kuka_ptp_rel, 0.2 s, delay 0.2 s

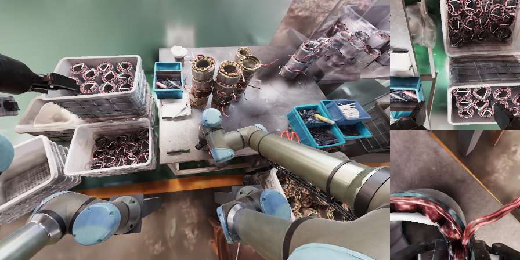R joints 104 -90 139 -139 -91 -31, 315 -96 776, 0 -1 -100, -71 70 0, 23. L joints 73 -126 112 -105 -82 -16, 381 374 1167, 48 2 -87, -3 100 0, 88. Camera 73 7 1496, 42 -8 -90, -7 -100 5

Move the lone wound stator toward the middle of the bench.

R: PTP_REL {A1 0.04, A2 0.16, A3 0.07, A4 -0.26, A5 0.00, A6 0.04}
R: GRIP(0.0)
